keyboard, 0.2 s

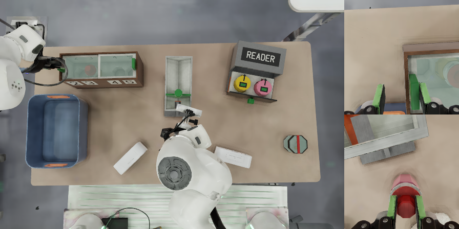R 25 739 -8, 7 97 23, 96 0 -28, 23. L -429 694 231, 0 98 20, 100 0 3, 44. Camera 845, -1 100 8, 100 1 0

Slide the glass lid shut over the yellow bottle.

R> d1 r8 s1 x18
